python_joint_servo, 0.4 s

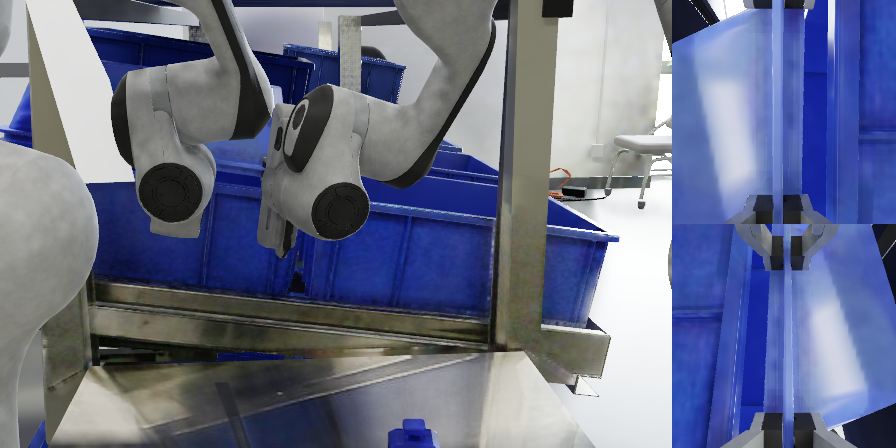R joints 27 26 7 -109 -159 131 126, 648 78 253, 96 29 0, 4 -15 99, 5. L joints -22 15 10 -128 162 128 -28, 655 194 270, 100 4 -3, -3 16 -99, 5. Camera -470 73 451, 97 -8 -24, -8 -100 0
right.servo_j([0.470, 0.461, 0.115, -1.910, -2.767, 2.288, 2.206])
right.gripper.move(0.005)
left.servo_j([-0.384, 0.268, 0.175, -2.230, 2.823, 2.228, -0.482])
left.gripper.move(0.005)

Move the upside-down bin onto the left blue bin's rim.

right.servo_j([0.487, 0.457, 0.108, -1.961, -2.743, 2.217, 2.203])
right.gripper.move(0.000)
left.servo_j([-0.394, 0.271, 0.169, -2.256, 2.824, 2.194, -0.491])
left.gripper.move(0.000)
